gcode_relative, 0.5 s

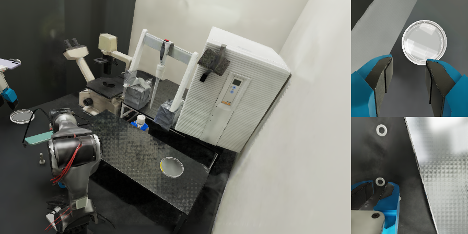R 134 -106 24, 2 -2 -100, 93 -38 2, 26. L 250 382 97, 27 13 -95, 39 -92 -1, 44. Camera -242 -525 782, 82 19 -54, 38 -88 27

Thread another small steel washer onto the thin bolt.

T1 G91 G1 X0.4 Y0.6 Z-0.4 A0.0 B0.0 C0.0 S27.1
T2 G91 G1 X0.0 Y0.0 Z0.0 A0.0 B0.0 C0.0 S43.9
